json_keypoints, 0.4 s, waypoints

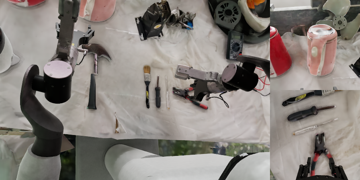R 286 -223 86, 3 7 -100, 94 -35 0, 43. L 466 213 222, 81 -15 -56, -17 -99 1, 71. Camera 148 195 871, 18 -23 -96, -5 -97 22
{"right": {"points": [282.1, -231.8, 205.4, 256.4, -211.9, 85.7, 315.2, -234.0, 85.9]}, "left": {"points": [368.4, 230.5, 290.0, 458.3, 168.1, 223.0, 473.6, 257.4, 221.7]}}

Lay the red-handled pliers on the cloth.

{"right": {"points": [288.0, -217.6, 136.1, 261.9, -196.6, 16.5, 321.7, -219.4, 16.5]}}
